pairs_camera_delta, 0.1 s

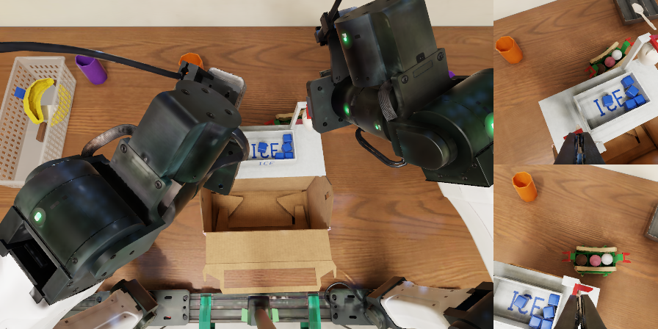R 111 -111 471, -19 -34 92, 95 -29 9, 3. L -39 -42 444, 25 -40 88, 93 36 -10, 4. Camera 788, 1 -33 -94

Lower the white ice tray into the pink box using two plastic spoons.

R: position x=-1 y=+28 z=-11 rotation rx=+0.1 ry=-0.8 rz=-0.3 grip=-3 | L: position x=-2 y=+26 z=-8 rotation rx=-0.5 ry=+0.8 rz=+2.3 grip=-4
